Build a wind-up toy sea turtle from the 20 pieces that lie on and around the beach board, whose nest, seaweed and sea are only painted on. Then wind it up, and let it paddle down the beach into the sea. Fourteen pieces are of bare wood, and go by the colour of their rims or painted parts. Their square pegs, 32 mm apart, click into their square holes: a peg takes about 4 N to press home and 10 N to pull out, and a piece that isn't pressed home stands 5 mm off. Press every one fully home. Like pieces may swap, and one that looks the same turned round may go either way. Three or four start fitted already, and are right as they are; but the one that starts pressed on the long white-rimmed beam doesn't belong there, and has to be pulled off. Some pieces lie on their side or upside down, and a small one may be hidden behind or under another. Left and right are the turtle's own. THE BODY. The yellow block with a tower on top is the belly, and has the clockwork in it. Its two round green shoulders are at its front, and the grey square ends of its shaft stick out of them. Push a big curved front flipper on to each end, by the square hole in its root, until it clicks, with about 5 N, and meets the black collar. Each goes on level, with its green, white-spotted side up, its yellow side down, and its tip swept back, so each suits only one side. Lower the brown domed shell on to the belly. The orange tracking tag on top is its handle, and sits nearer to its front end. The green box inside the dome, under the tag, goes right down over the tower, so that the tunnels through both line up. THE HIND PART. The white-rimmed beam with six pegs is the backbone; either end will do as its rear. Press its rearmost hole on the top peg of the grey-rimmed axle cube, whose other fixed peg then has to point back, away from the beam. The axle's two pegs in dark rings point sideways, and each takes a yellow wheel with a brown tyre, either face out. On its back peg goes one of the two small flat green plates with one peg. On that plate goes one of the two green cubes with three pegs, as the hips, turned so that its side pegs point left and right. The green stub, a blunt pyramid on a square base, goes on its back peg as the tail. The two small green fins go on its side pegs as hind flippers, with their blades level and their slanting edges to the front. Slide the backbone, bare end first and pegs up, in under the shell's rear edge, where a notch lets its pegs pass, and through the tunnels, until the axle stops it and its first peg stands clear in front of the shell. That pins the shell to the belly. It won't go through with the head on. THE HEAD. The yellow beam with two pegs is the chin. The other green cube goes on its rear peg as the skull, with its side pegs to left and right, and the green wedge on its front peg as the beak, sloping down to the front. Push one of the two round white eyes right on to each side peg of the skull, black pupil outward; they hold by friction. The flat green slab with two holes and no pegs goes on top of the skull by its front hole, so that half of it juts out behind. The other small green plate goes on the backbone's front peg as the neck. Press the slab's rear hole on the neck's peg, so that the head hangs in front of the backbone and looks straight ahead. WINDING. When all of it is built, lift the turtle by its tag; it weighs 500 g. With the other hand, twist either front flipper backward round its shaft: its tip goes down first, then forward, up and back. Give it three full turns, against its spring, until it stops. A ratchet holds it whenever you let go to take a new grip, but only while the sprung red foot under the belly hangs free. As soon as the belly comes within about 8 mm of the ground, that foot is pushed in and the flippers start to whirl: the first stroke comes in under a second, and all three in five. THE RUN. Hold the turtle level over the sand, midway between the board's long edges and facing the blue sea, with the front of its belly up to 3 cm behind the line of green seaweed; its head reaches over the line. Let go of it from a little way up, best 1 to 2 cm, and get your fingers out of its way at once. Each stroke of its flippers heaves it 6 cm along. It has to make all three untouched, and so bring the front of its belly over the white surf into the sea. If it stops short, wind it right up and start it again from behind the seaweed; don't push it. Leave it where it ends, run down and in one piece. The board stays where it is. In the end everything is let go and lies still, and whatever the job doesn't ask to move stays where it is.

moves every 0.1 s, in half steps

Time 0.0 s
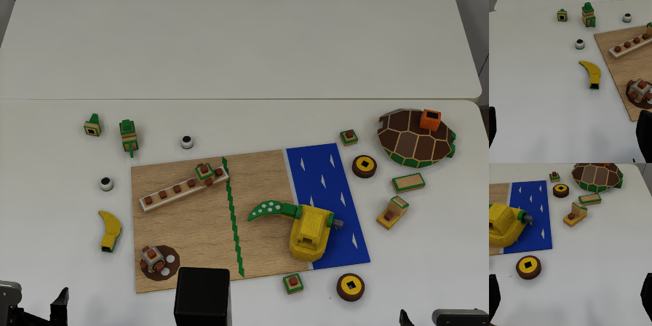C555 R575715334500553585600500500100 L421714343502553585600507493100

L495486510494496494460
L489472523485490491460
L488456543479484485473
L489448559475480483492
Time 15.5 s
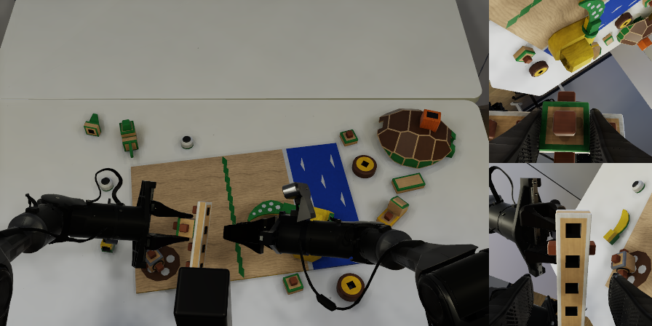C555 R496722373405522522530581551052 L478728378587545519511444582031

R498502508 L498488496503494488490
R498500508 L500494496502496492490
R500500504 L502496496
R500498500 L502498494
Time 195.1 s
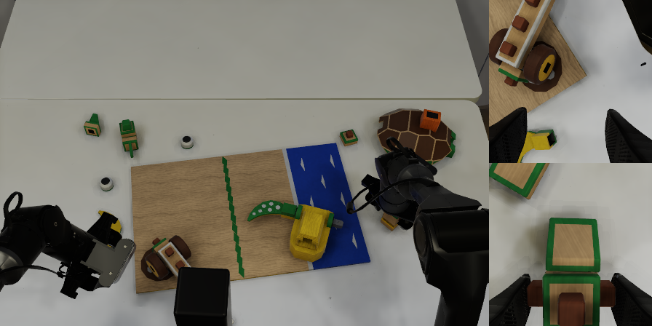C555 R577763404519597515570498428053 L446739364530594517457529414055

R488498503
R488498503
R490500503
R492500502
R492500502
R490500501
R490500501
R490500501
R490500501
R490500501
R492500502
R494500502
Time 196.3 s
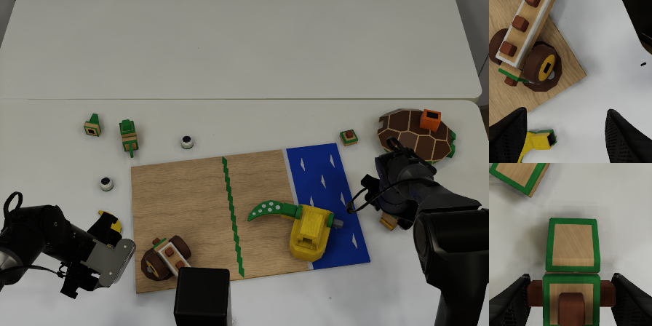C555 R577763404518597515570498429053 L446739364530594517457529414055

hold
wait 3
R500514496500502500490
R501528490
R503536484496504500490
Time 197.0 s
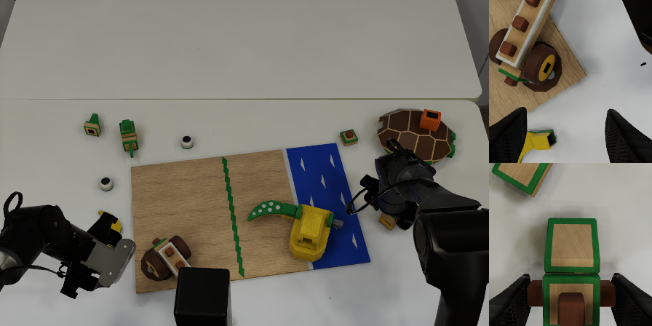C555 R577764404517597517570500429053 L446739364530594517457529414055

R505542480494506498490
R503530482496504496490
R501520484500504494490
R503524482492504500490
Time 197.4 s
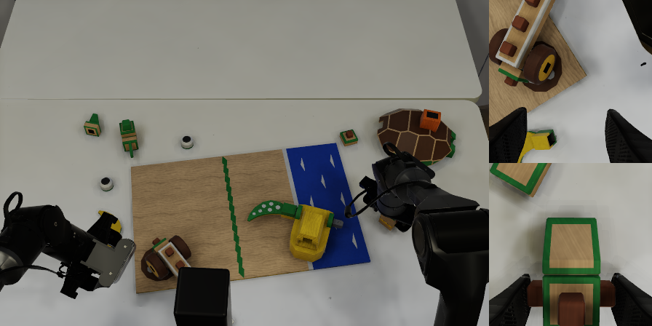C555 R577764404519596519569500428053 L446739364530594517457529414055

R505528480482504507490
R503518488490502505490
R500506494498500500490
R500498500504500498490
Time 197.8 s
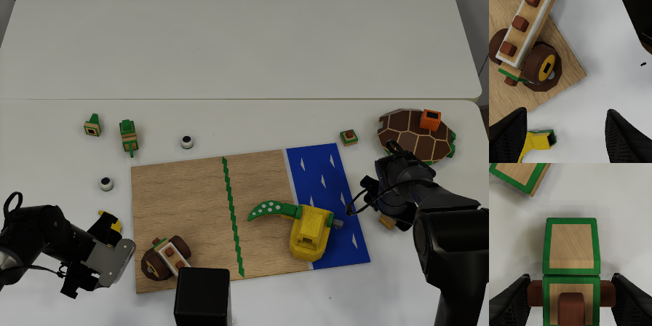C555 R577764404517597517569501428053 L446739364530594517457529414055

R500488508506500498490
R502490508
R502490506
R504496502502502498490
R504500498500502498490
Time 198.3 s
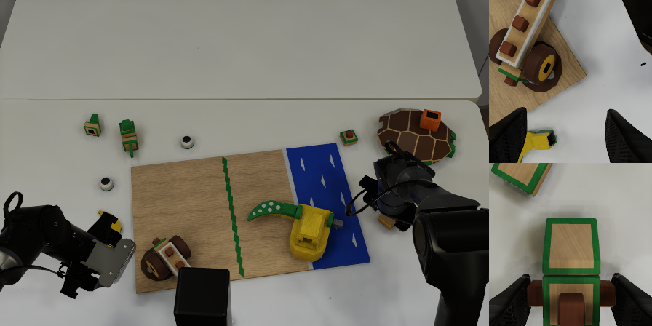C555 R576764405517597518569501428053 L446739364530594517457529414055

R504500496
R504500496
R504500496
R504500496
R504500496
R504500496
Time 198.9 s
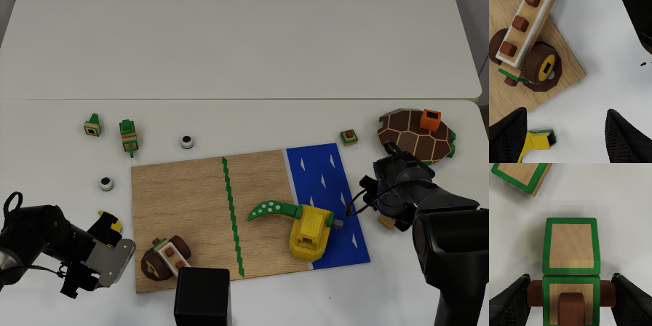C555 R576764405518597518569501427053 L446739364530594517457529414055

R504500496
R504500498
R504500498
hold
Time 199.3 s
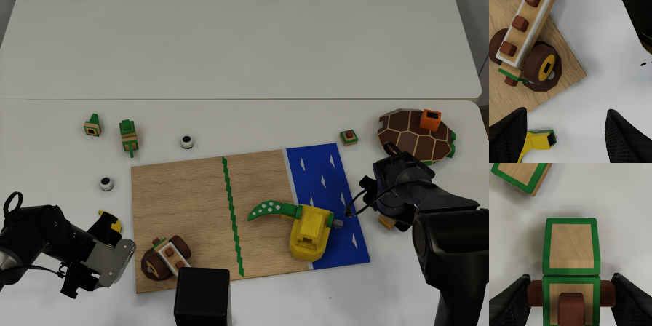C555 R576764405518597519569501428053 L446739364530594517457529414055

R502500498498500500525
R502500498498500500525
R502500498498500500521
hold
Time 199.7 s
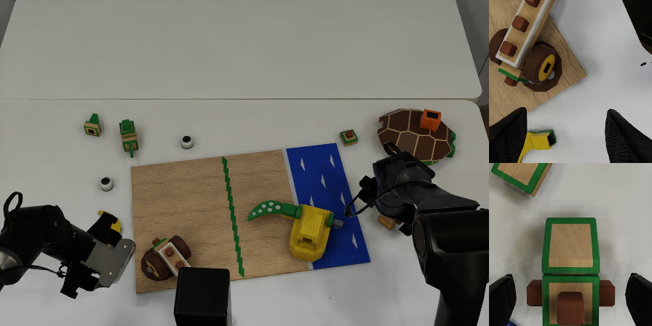C555 R576764405518597519569501428077 L446739364530594517457529414055

hold
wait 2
R498488498
R494474498
R494454498
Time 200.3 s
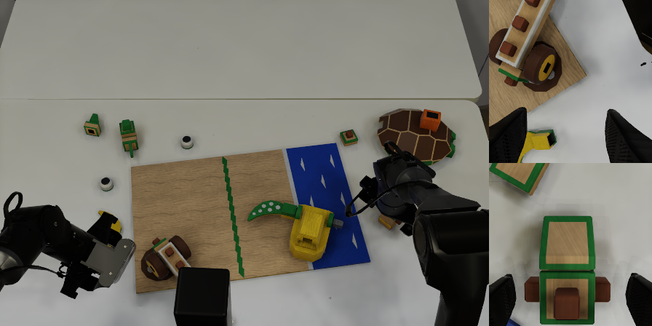C555 R576763404518597518569500428077 L446739364530594517457529414055

R492440500500498502500
R500442506498486502512
R507450512496476502512
R513472521494464502506
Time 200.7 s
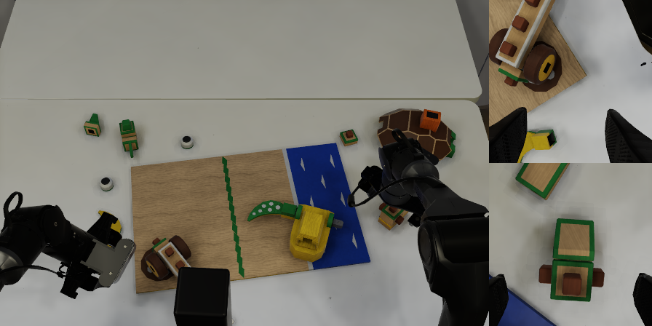C555 R576755405516597518575500434088 L446739364530594517457529414055

R520488527490458503500
R522494531492452502500
R522496531492450502500
R522494531496450504500
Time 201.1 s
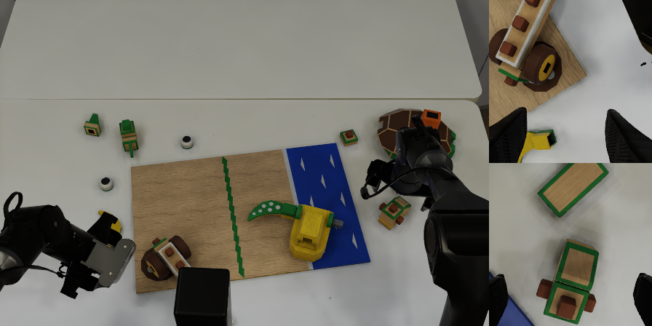C555 R580753410510598518590499457088 L446739364530594517457529414055

R522492533498450504500
R522492533500450504500
R524492533500450502500
R524490531502450502500
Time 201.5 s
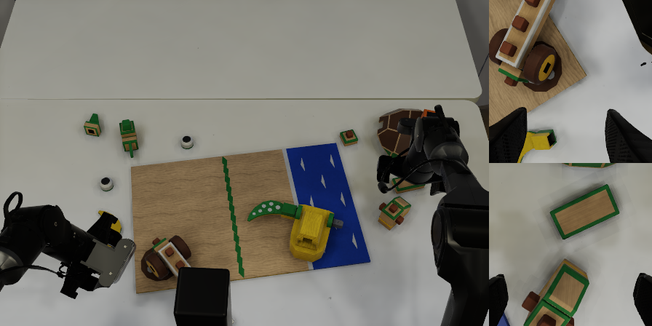C555 R584751415503598519599500484088 L446739364530594517457529414055

R524490531504450502500
R524488531506450502500
R526488533508450502500
R522498533508460500500
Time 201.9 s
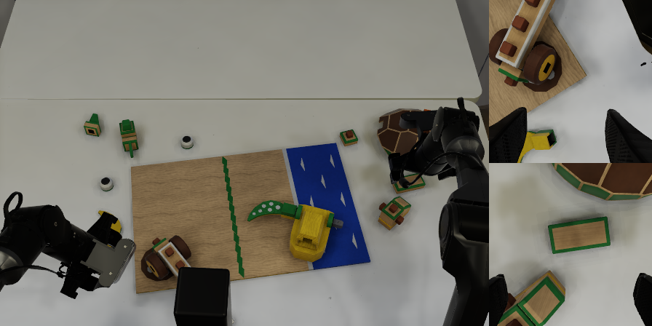C555 R589749419497597522599501513088 L446739364530594517457529414055

R516506531508470500500
R510512528508480500500
R505508520508490502500
R503508516506496502500
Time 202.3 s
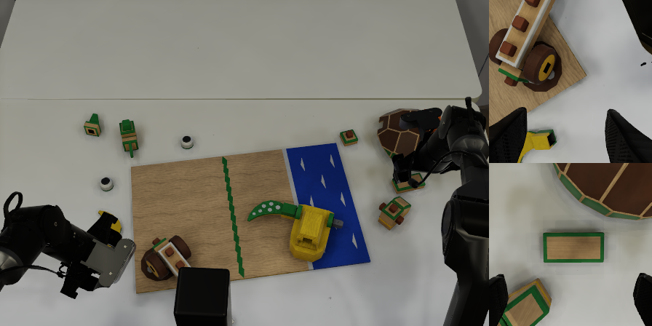C555 R590751422494597524597500524088 L446739364530594517457529414055

R503510514
R501516510
R500518508502500502500
R500514506
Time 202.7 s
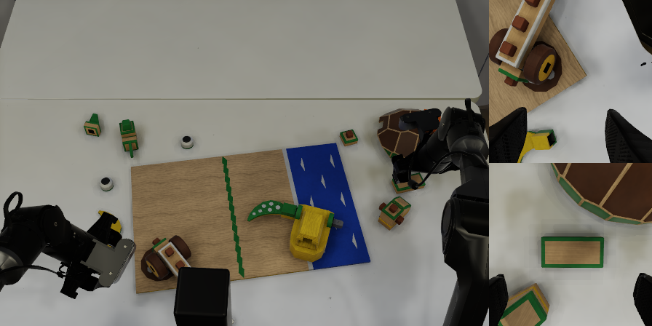C555 R590753423494597524597500525088 L446739364530594517457529414055

R500510506
R500506506
R500504506
R502500506
R502496504502502500500
R502496504
R502496504
R502496504
R502496504
R502496504
R502496504
R500496504
R500496504
R500498502
R500498504
R500498504
R500498502
R500498502
R499522510
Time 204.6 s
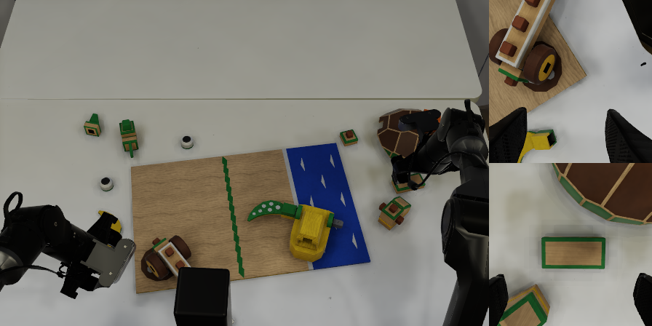C555 R590753423493597524597500525088 L446739364530594517457529414055

R495544514
R493556514
R493550510
R492544508
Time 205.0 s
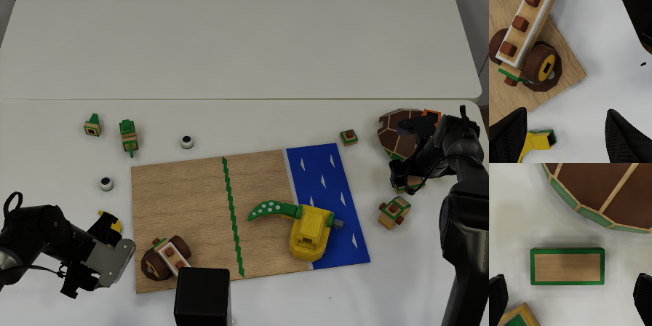C555 R591760425494597525597500524088 L446739364530594517457529414055

R490538509
R490534509
R490528509
R490520507
